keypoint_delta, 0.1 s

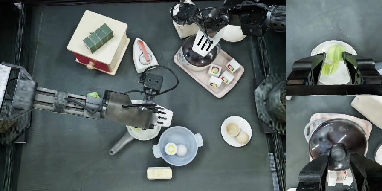R 192 738 352, -9 99 6, 54 0 84, 25. L 11 777 138, 5 97 25, 97 1 -23, 35. Camera 819, 1 97 25, 100 -1 0

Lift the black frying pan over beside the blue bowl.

R500500500504500505497500494 L501479498527500491475500505
